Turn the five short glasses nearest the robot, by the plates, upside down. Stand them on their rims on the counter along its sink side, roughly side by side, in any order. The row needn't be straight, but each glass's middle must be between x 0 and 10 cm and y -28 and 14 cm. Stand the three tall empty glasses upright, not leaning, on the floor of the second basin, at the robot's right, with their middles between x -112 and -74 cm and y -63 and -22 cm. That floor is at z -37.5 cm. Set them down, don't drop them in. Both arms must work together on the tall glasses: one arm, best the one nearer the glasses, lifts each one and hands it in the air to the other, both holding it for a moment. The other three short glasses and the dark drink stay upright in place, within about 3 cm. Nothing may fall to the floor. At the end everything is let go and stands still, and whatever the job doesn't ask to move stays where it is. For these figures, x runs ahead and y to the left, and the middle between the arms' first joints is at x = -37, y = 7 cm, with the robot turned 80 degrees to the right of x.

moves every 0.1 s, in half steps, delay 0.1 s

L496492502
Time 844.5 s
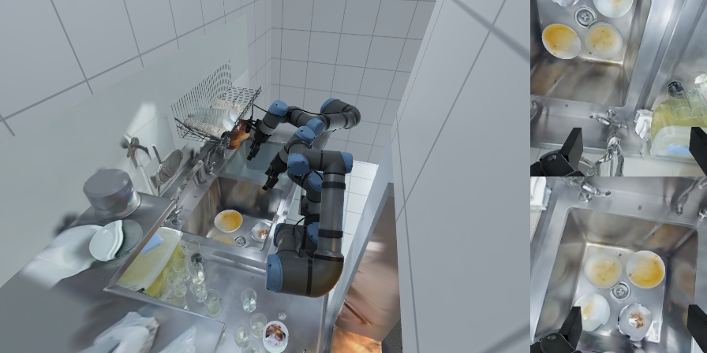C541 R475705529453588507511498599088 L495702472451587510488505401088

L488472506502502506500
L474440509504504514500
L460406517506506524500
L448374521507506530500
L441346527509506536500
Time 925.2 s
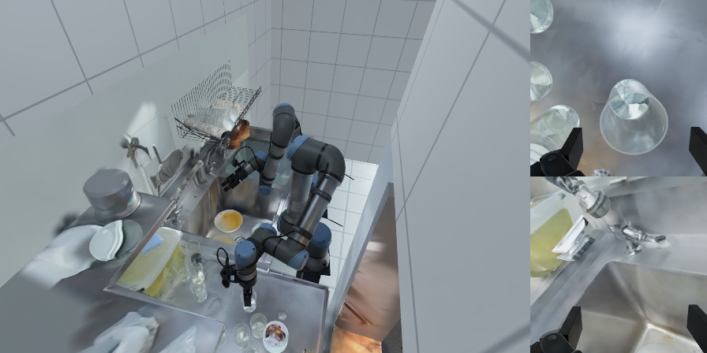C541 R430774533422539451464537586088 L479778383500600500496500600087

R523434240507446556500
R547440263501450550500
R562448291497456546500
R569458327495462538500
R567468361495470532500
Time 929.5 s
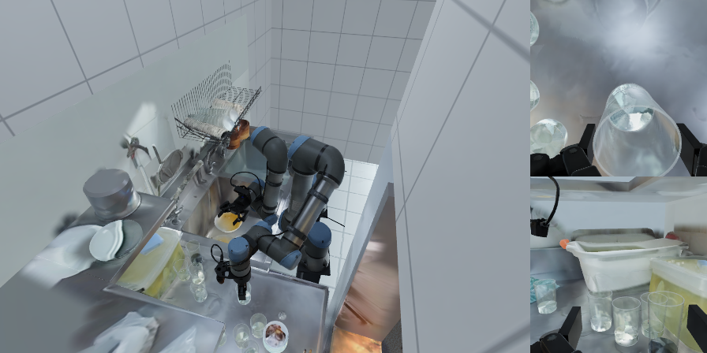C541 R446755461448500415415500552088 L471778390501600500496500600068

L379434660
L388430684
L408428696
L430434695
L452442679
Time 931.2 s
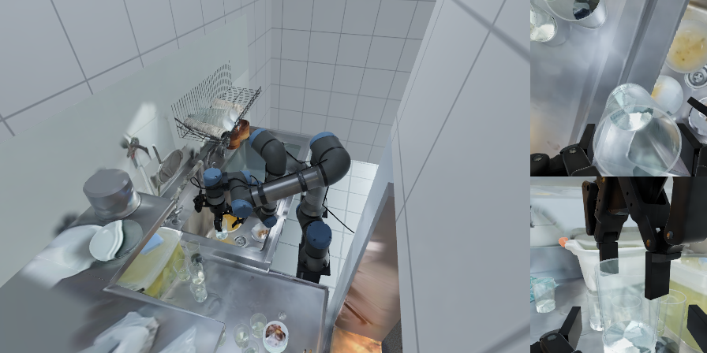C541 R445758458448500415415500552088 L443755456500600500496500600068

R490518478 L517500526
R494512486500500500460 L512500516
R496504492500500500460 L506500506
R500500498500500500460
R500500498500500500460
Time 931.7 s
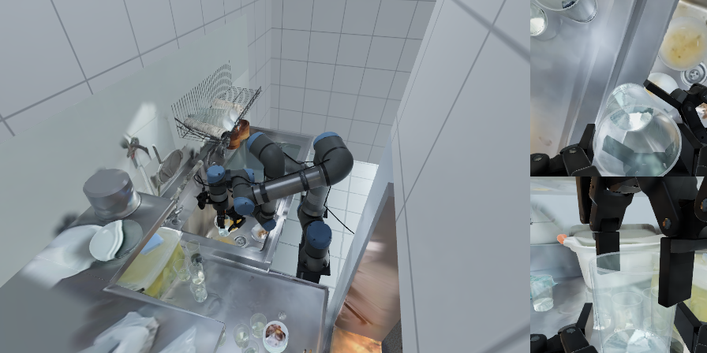C541 R443760455448500415415500552066 L445755460500600500496500600068

R500500498500500500460
R500500498500500500460
R500500498500500498460 L500498500500500500514
L500498500500500500514
L500486500500500500514
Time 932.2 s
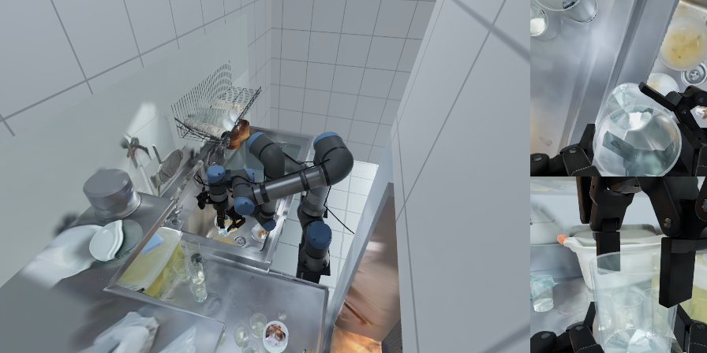C541 R443760455448500415415500552061 L446755459500600500496500600069

L500476500500500500510
L500466500502490494500
L500468502506482488500
R502498500477500464490 L500466502508476484500
R500498500453500425490 L500470502508476484500
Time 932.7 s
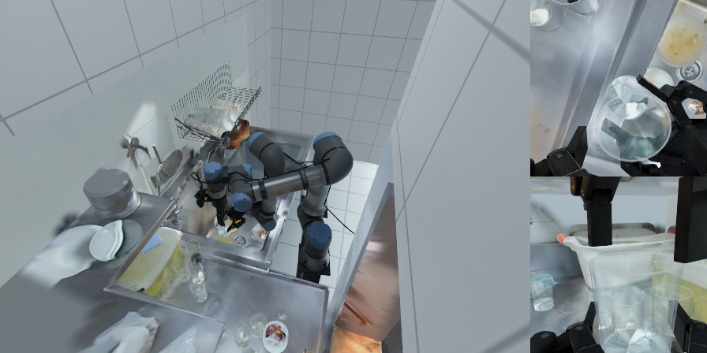C541 R443761455448501415415503552061 L446749460505600502489498599081

R500498500436500397490 L500468500506476484500
R500500500436502397490 L500468500506476482500
R500500502436502397490 L500468500506478482500
R500500502436502397490 L500470502506476482500
R500500500436500397490 L500480502506476484500
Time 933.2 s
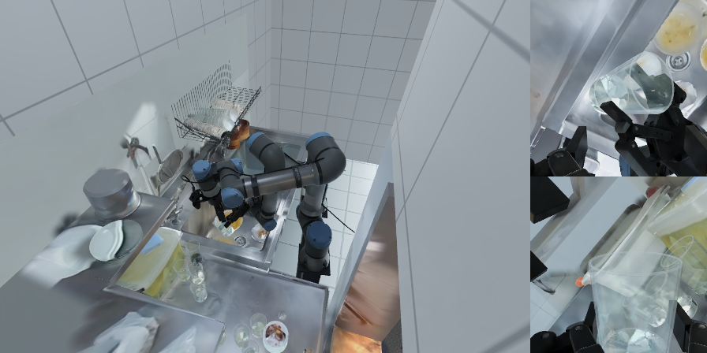C541 R443761455447500415450581531061 L447742460517598510470496595081

R498500502436500397490 L500490502508476484500
R498500502436500397490 L500498500508476484500
R498500502436500397490 L500500500508476482500
R498502500436500397490 L500512502506476482500
R498504500436500397490 L500522502506478482500
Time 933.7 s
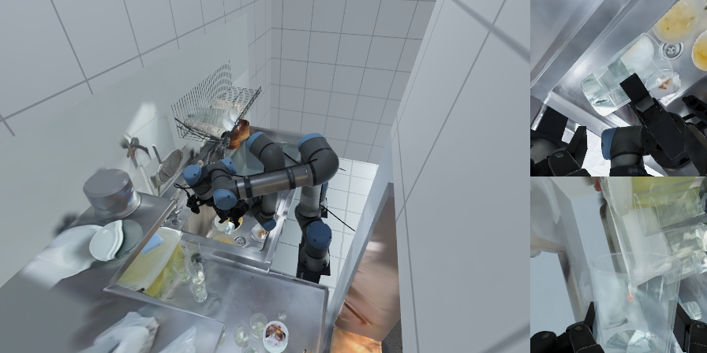C541 R443760455448500415529594482061 L447740461528594520452495588081

R498504500436502395490 L500530502506476484500
R498502502436502395490 L500530500508476482500
R500502500436500395490 L500532502508476482500
R500500500436500397490 L500532502508478482500
R500500500459500435490 L500532500504486490500
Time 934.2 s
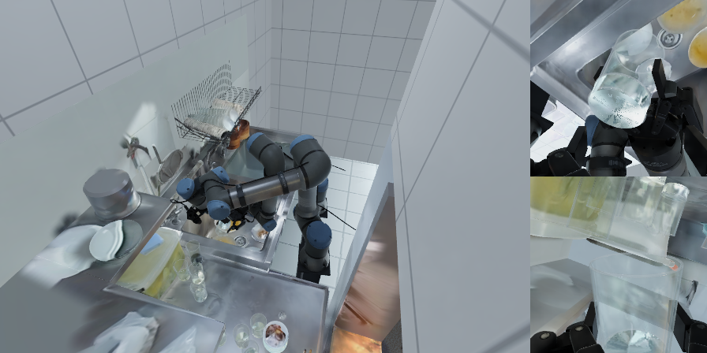C541 R443760455447500415583523449061 L448746462535588531436498577081

R498500502485500474490 L500532498502494496500
L500522498
L498520500
L498520500
L498522500
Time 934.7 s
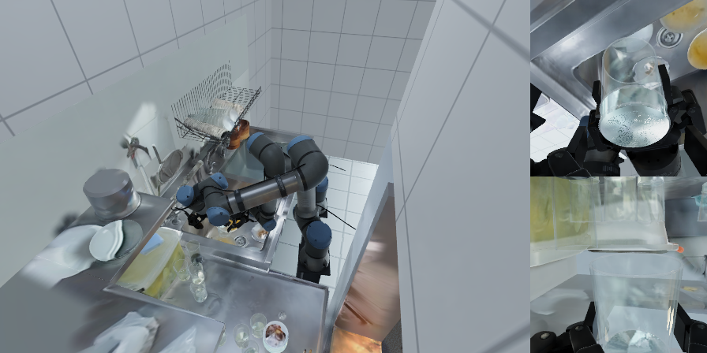C541 R443760455448501415585500448061 L448752462536587534433499574081

L500514500500500498460
L500508500500500498460
L498504500500500500460
L498502500500500500460
L498502500500500500460
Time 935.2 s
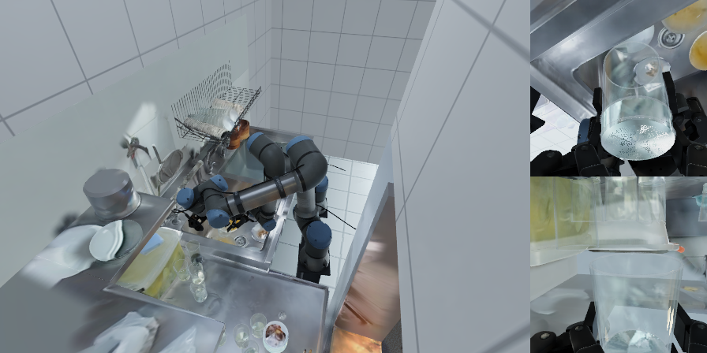C541 R443760455447501415585500447061 L448754462537586534433500574055

L498500500500500500460
R502500500498500500527 L498500500500500500460
R502500500498500500527
R506494508500500500527 L494494492
R508490514502500500520 L490486486
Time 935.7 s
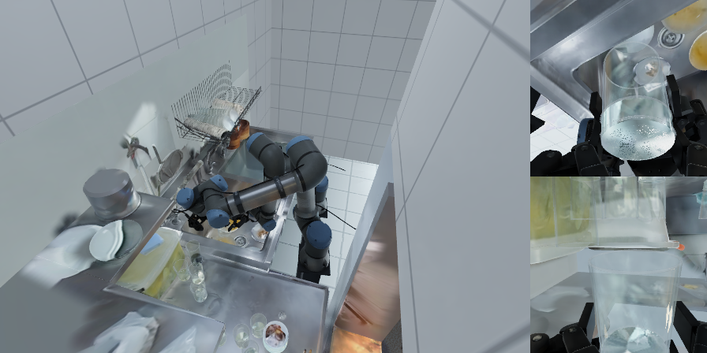C541 R443760455447500415585500447075 L448754462537586534433500574056

R510482522500500500507 L488478480
R510482522 L488478480
R510482522 L488478480
R512482520 L488478480
R506490514 L492486486
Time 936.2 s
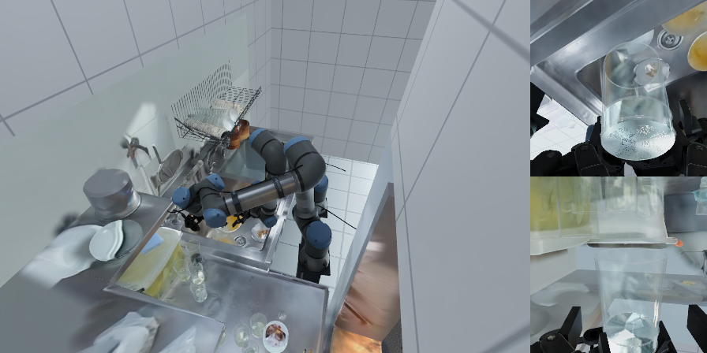C541 R446756459448500415585500448088 L445749458537586534433500574056

R502496506 L496494492
R500502502
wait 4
L504502486
L513512450498500502490
L532528399498500504490
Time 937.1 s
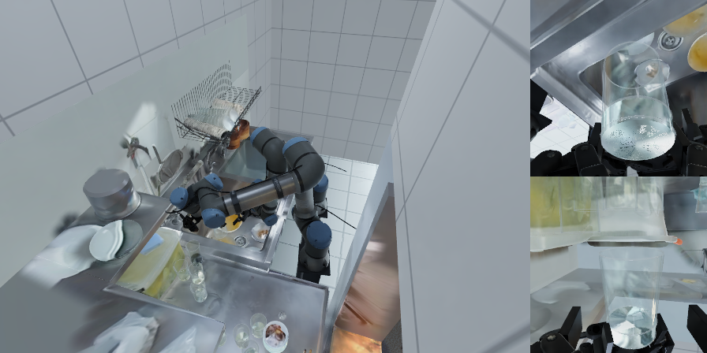C541 R446755461448500415585500448088 L445748455537587534433500574056

L557542349496500508490
L586552316496500508490
L618560298494500506490
L652564297496500504490
L682568312496500502490
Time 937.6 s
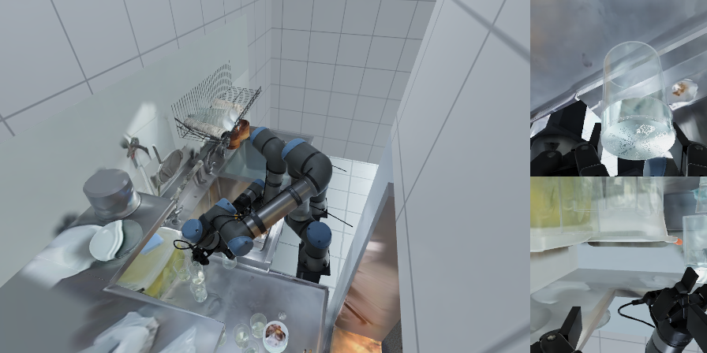C541 R446755461448500415585500448088 L463759417533589531433499574056

L705566336
L717566370498500496490
L718560406500500494490
L705554442502500494490
L683546472506500496490
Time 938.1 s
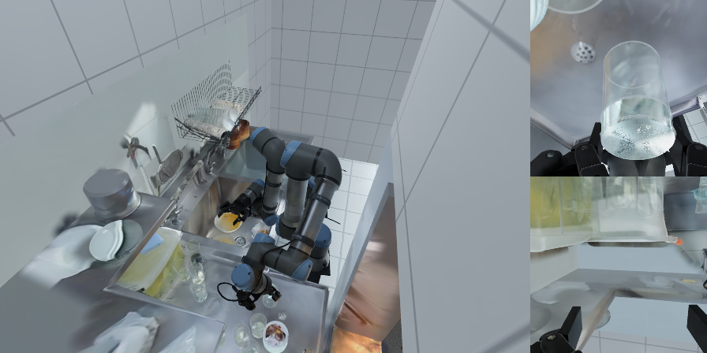C541 R446755461448500415585500448088 L510774385535589530433501574055

L650538493506500496490
L612528504506500496490
L570518505
L530508505
L506502502
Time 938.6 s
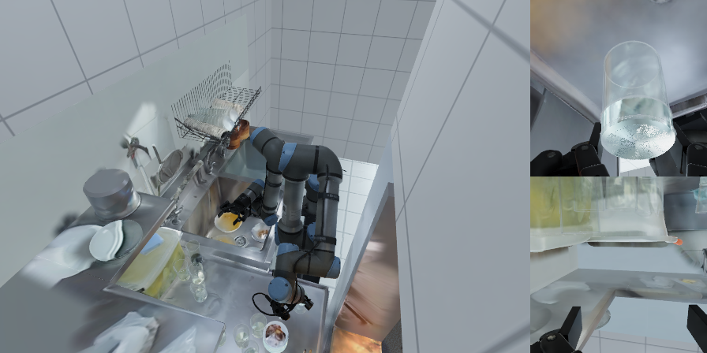C541 R446755461448500415585500448088 L538781383537587534433500574055

hold
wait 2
L500512502
L502520504500498498490
L502520504
L502516502
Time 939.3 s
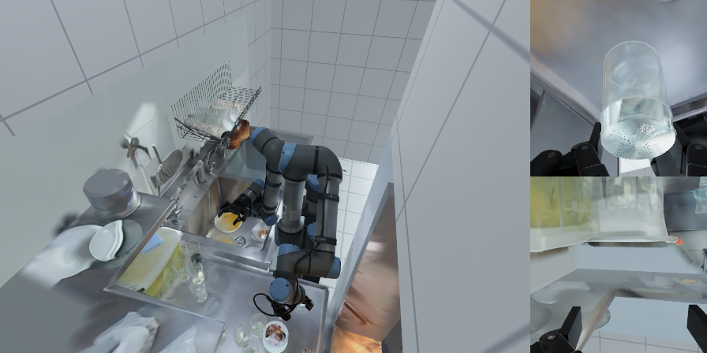C541 R446755461448500415585500448088 L538783383537587534433500574055

L500514500
L500514500
L500510502
L500508502500500500520
L502504502500500500520
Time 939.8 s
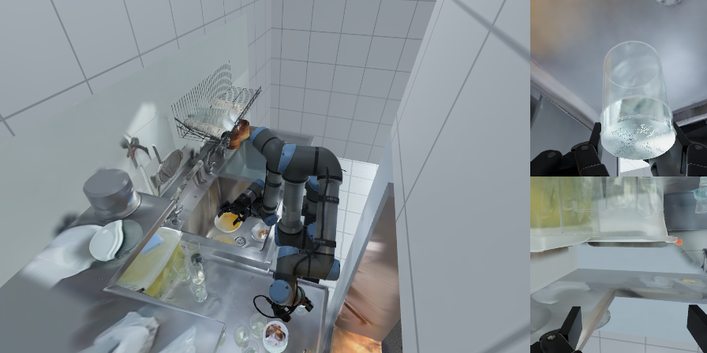C541 R446755461448500415585500448088 L538786383537586534432500574055

L500502500500500500520
L500502502500500500516
L500490502
L500478502
L500468500
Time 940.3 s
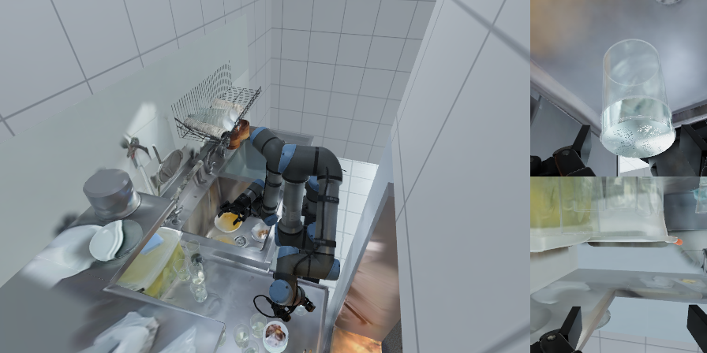C541 R446755461448500415585500448088 L538785384537586534432500574075

L500468498
L500468498500500500512
L500468498500500500512
L500480498500500500512
L500492500
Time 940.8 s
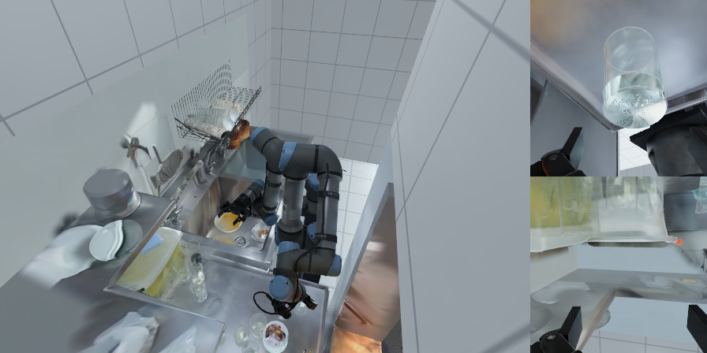C541 R446755461448500415585500448088 L538779384537586534432500574087

hold
hold
L472500481496514510500
L415502450489542526500
L389500438487554532500
L425500461494536520500
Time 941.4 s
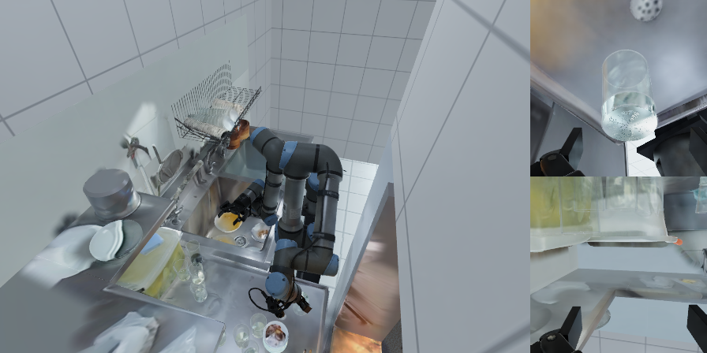C541 R446755461448500415585500448088 L530778379533591525444498583087

L476500488498510506500
hold
hold
hold
hold
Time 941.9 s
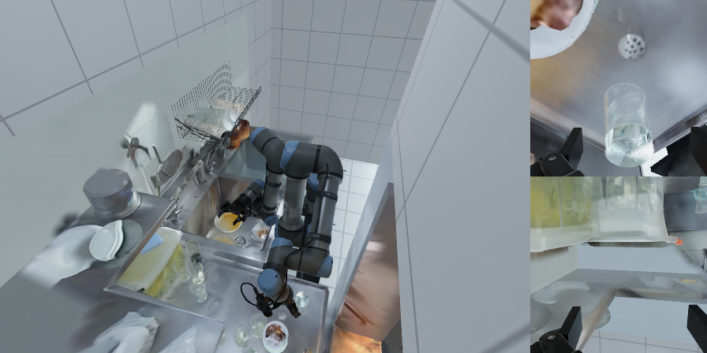C541 R446755461448500415585500448088 L524778375531593520453496588087

L492500496500504504500
L468504481500516512500
L437506461498534524500
L405506442493548532500
L387502434489558536500
L381498434487560536500
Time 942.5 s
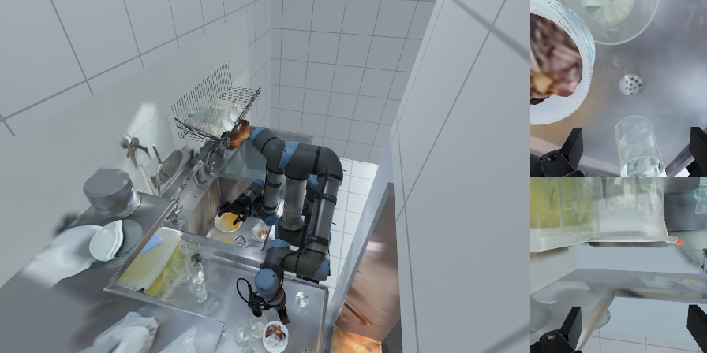C541 R446755461448500415585500448088 L511779368519597512474493596087

L387494442487560534500
L405492456489550528500
L435492473492534518500
L470496487496514508500
L492498496
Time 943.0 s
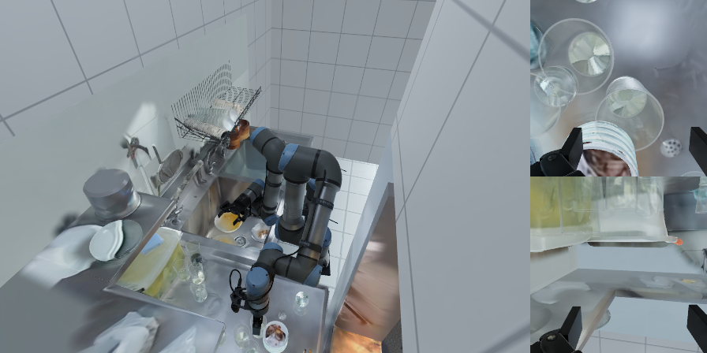C541 R446755461448500415585500448088 L490778358500600500513500599087

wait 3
L500510498
L500518498
L500526498
L500526500
L500528500
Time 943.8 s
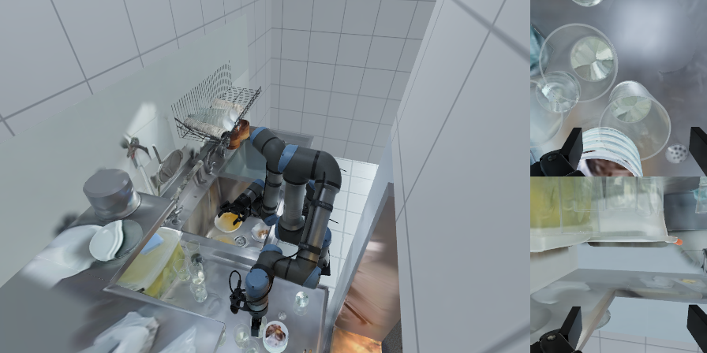C541 R446755461448500415585500448088 L490781357500600500514500599087

L500526500
L500518500
L500516500
L500516500
L500520500
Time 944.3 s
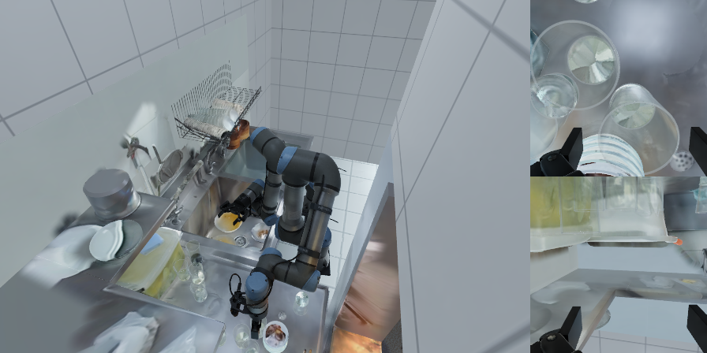C541 R446755461448500415585500448088 L490785357500600500513500599087

L502512502
L502508502500500498460
L502504502500500498460
L500502500500500498460
L500500500500500500460
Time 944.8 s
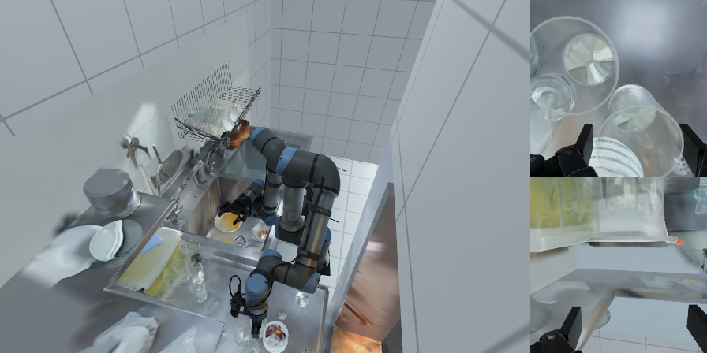C541 R446755461448500415585500448088 L490787357500600500513500599070

L500500500500500500460
L500500500500500500460
L498488502500500500460
L496478506
L494466506
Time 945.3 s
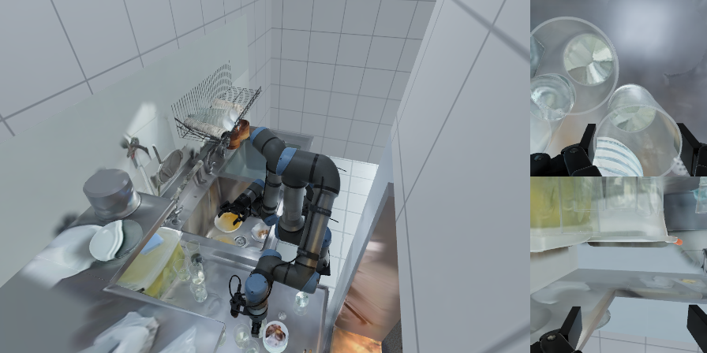C541 R446755461448500415585500448088 L490787357501600500513500599067

L494466506
L496478502
L498490500
hold
hold
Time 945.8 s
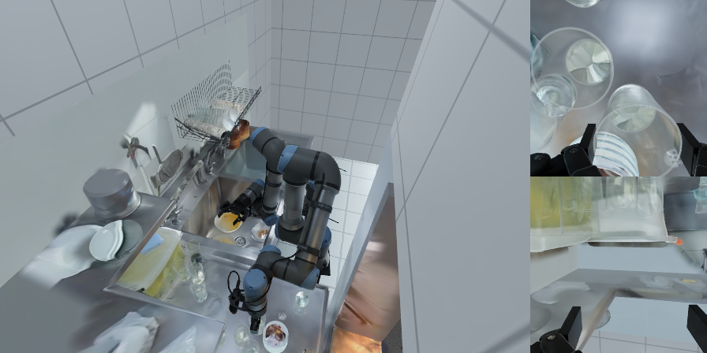C541 R446755461448500415585500448088 L489782358501600500513500599067

L482488524
L446464577
L421444626500498500490
L432450621
L467472565
L492492518
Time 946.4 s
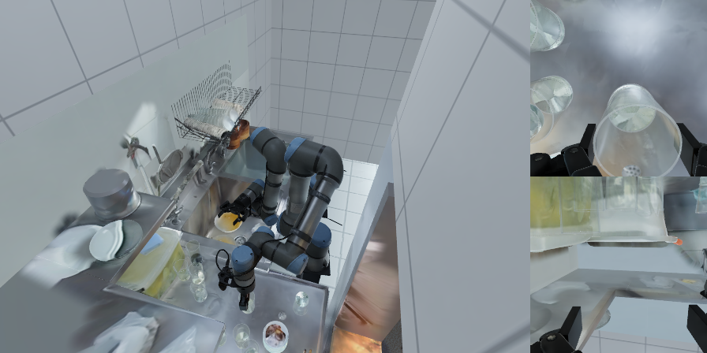C541 R446755461448500415585500448088 L477774377501600500513500599067

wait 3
L490496506
L465488531
L431476569
L402468610
L385460644
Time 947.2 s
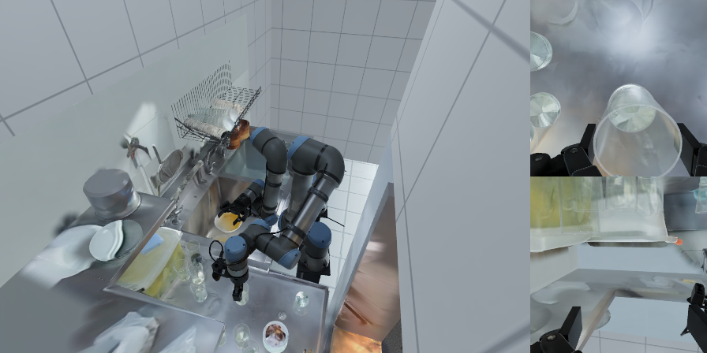C541 R446755461448500415585500448088 L471772383500600500512500599067

L385456676
L394452698
L414452710
L436454705500502500490
L460460685
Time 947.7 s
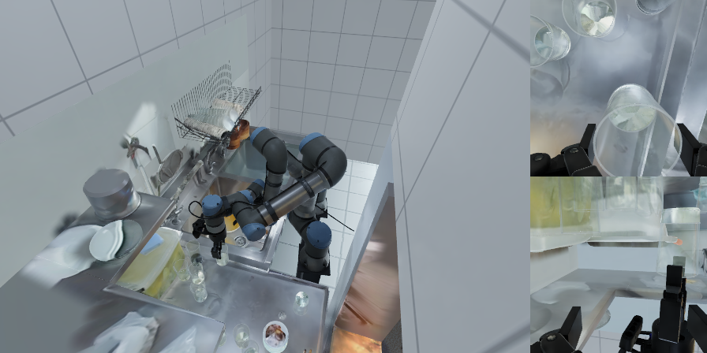C541 R446755461448500415585500448088 L447761423500600500512500599067

L477470648
L490482596
L497492542
L500498510
hold
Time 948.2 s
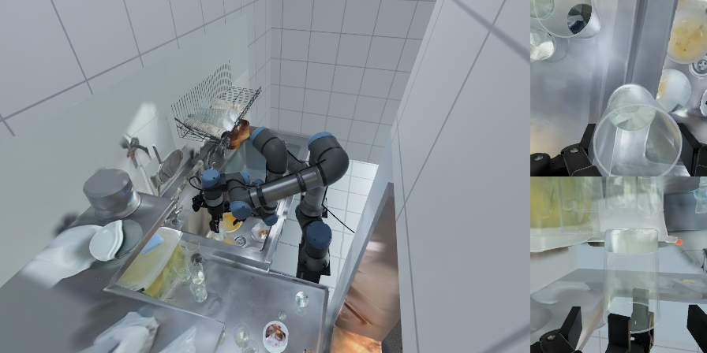C541 R446755461448500415585500448088 L441755453500600500513500599067

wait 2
R494508494 L506502510
R490516486 L512502518
R488522482 L517502526
R488522482 L517500526
R488520484 L517502526
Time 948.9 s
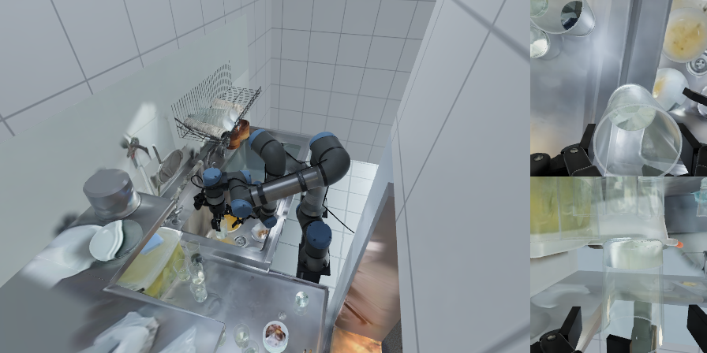C541 R445758458448500415585500448088 L443755456500600500513500599067

R488520482 L517502526
R492512488500502500460 L512502516
R496506494500502500460 L506500508
R500500500500502500460
R500498500500500500460
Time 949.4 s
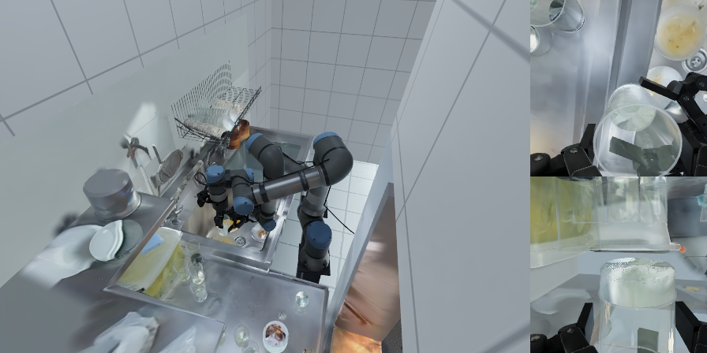C541 R443761456447500415585500447065 L445755459500600500513500599067

R500500500500500500460
R498498500500500500460
R498498500500500500460 L502500500500502500515
L502500500500502500515
L502488502500502500515
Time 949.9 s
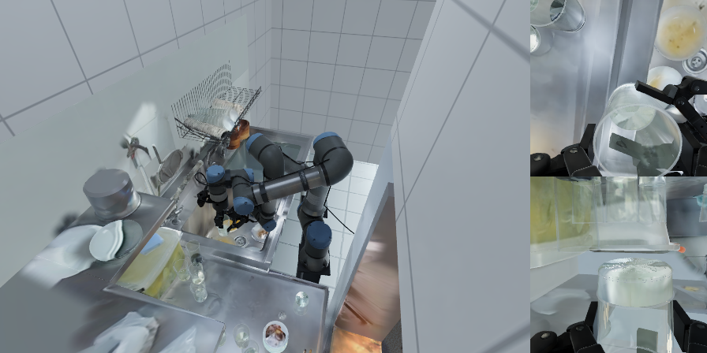C541 R443761455447500415585499447061 L445755459500600500514500599068

L500478502500500500512
L500468500498504494500
L500466498496508488500
R500498502523500540490 L500466498494512484500
R500498502548500577490 L500468498494512484500
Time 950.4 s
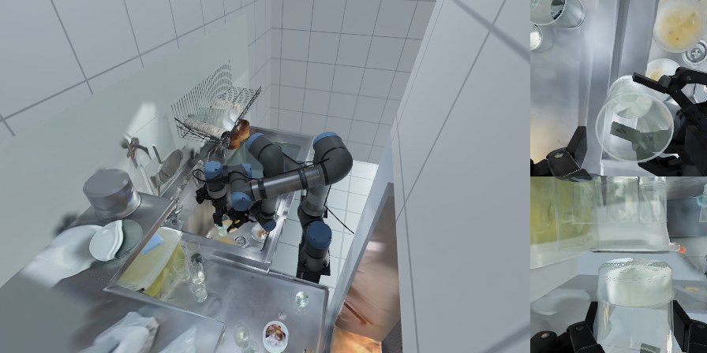C541 R443761455447500415585502447060 L446749459505600498517501599082

R500500500566500605490 L502470498494512482500
R500502500566500601490 L502468498494512482500
R502502500564500603490 L502468500494512482500
R500502500564500603490 L500468500494512484500
R500502500564498603490 L500480498494512484500
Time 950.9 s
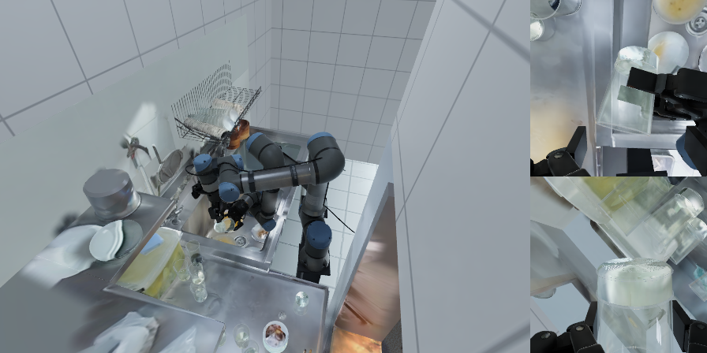C541 R443761456447500415550581469060 L447742459519598492526502596082

R500504498566498601490 L500490498494512484500
R502504500566500601490 L502500498494512482500
R502500500564500603490 L500500498494512482500
R502500498564500603490 L500512498494512482500
R500500498564498603490 L500522498494512484500
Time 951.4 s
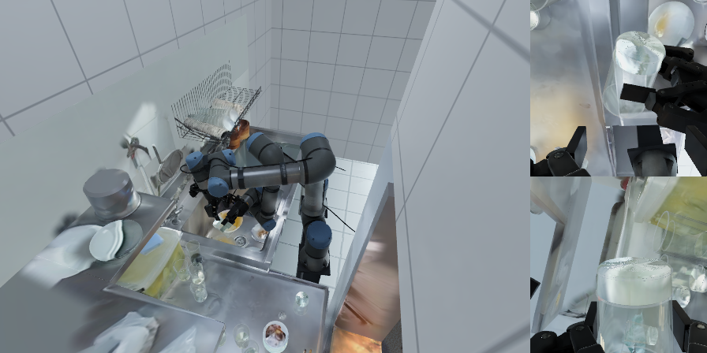C541 R443761456447500415471594519061 L448740459531594486536502593082

R500502498566500603490 L502530498496512484500
R502500498564498603490 L500530498496512484500
R502500500564500603490 L500530498494512482500
R502500500564498603490 L500530500494512482500
R500504500541500565490 L500530500496508488500
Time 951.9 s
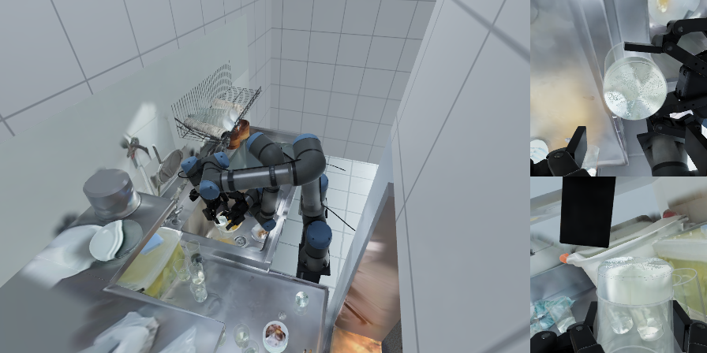C541 R443761456447500415417524551061 L448747458542588479544501590082

R502504498517500526490 L498530500
L498520500
L500520500
L500520500
L500522500
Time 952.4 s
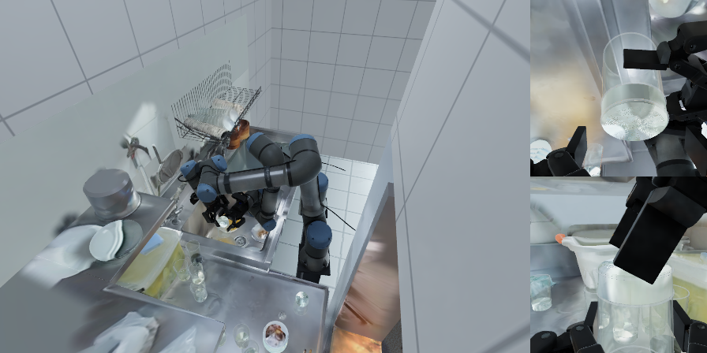C541 R443761456447500415415500553061 L448751458544586477547500588082

L498514500500500500460
L498508500500500500460
L498504500500500500460
L500504500500500500460
L500504502500500500460
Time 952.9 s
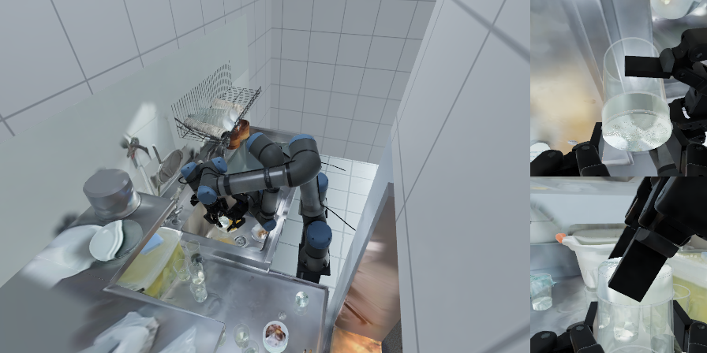C541 R443761456447500415415500553061 L448754458544587476547500588054

L500504502500500500460
R500498502500500500528 L500502502500500500460
R500498502500500500528
R504490508500500500528 L496494494
R508482514500500500521 L490484486
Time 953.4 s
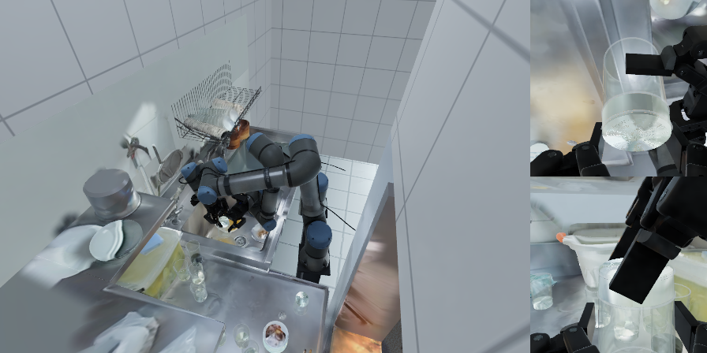C541 R443761456447501415415500553074 L448754458544587477547500588054

R510476520500500500508 L486476480
R510476520 L486476480
R510476520 L486476478
R512478518 L486476478
R508486512 L490484486
